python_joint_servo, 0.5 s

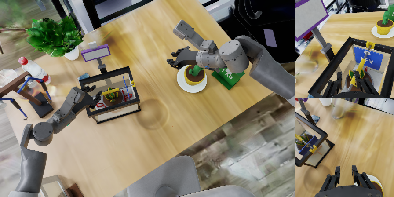R joints 85 50 -85 -96 87 47 0, 547 -77 309, 49 51 -71, 72 -69 0, 26. L joints -12 62 24 -96 -44 9 -33, 507 228 218, 63 -67 -39, -76 -64 -13, 27. Camera 177 83 1025, 31 -6 -95, -18 -98 0
right.servo_j([1.479, 0.874, -1.490, -1.670, 1.516, 0.817, -0.003])
right.gripper.move(0.026)
left.servo_j([-0.215, 1.087, 0.426, -1.677, -0.761, 0.162, -0.572])
left.gripper.move(0.027)

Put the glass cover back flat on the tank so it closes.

left.servo_j([0.025, 1.012, 0.254, -1.776, -0.980, 0.177, -0.308])
left.gripper.move(0.028)
